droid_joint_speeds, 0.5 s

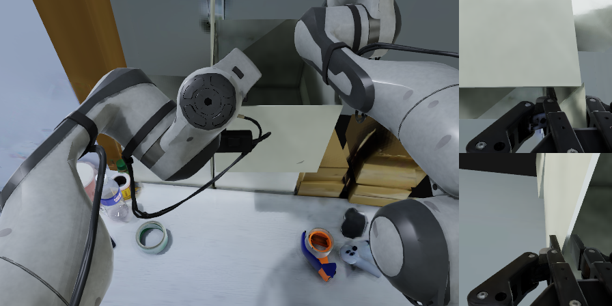R joints 0 12 3 -85 -5 130 6, 758 -277 496, 55 -2 -84, 0 100 -3, 18. L joints 16 -23 -45 -124 15 150 -43, 548 -3 505, 76 -2 -65, 1 100 -3, 22. Camera 0 -2 996, 61 -5 -79, -2 -100 4

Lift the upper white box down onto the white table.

[0.09, -0.37, -0.03, -0.46, -0.31, 0.01, 0.62, 1.00, -0.52, -0.03, 0.62, -0.26, -0.41, 0.28, 0.83, 1.00]
